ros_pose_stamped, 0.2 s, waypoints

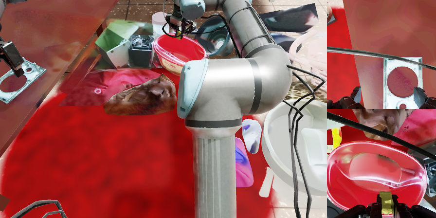R 859 -47 179, 20 6 -98, 38 92 13, 19. L 448 427 368, -6 3 -100, 47 88 0, 88. Camera -4 -1 820, 59 2 -81, 2 -100 0
right_pose: {position: {x: 0.8591, y: -0.0467, z: 0.1793}, orientation: {x: 0.198, y: 0.975, z: 0.047, w: 0.092}}
right_gripper: {position: 0.0187}
left_pose: {position: {x: 0.4481, y: 0.4270, z: 0.3676}, orientation: {x: -0.245, y: -0.969, z: -0.006, w: 0.033}}
left_gripper: {position: 0.0876}

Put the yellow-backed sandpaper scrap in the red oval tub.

right_pose: {position: {x: 0.8635, y: -0.0473, z: 0.0788}, orientation: {x: 0.198, y: 0.975, z: 0.047, w: 0.093}}
right_gripper: {position: 0.0000}
left_pose: {position: {x: 0.4482, y: 0.4270, z: 0.3678}, orientation: {x: -0.245, y: -0.969, z: -0.006, w: 0.032}}
left_gripper: {position: 0.0872}
